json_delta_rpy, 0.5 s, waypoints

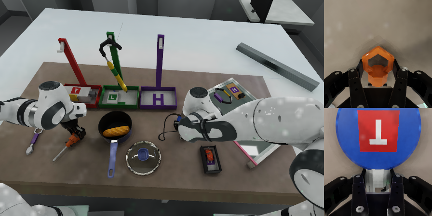R 428 -152 18, 0 0 -100, -17 -99 0, 39. L 377 413 23, -11 2 -99, -43 -90 3, 58. Camera 5 0 851, 57 -2 -82, 4 -100 5

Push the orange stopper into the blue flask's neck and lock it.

{"right": {"rotation": {"roll": 0.1, "pitch": -0.1, "yaw": 0.0}, "grip": 0.00}, "left": {"position": {"x": -0.7, "y": 5.5, "z": -3.0}, "rotation": {"roll": 1.2, "pitch": -1.4, "yaw": 1.4}, "grip": 0.20}}
